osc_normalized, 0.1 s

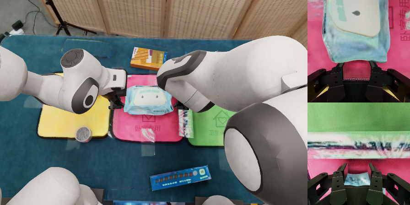R 423 -85 33, -1 29 -96, -100 -5 -1, 40. L 405 138 36, 1 -30 -96, -100 -6 1, 40. Camera 100 -9 869, 34 2 -94, 8 -100 1

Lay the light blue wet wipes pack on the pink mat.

[0.000, -0.002, -0.001, 0.000, 0.000, 0.000, 0.07, 0.000, 0.000, 0.000, 0.000, 0.000, 0.000, 0.05]
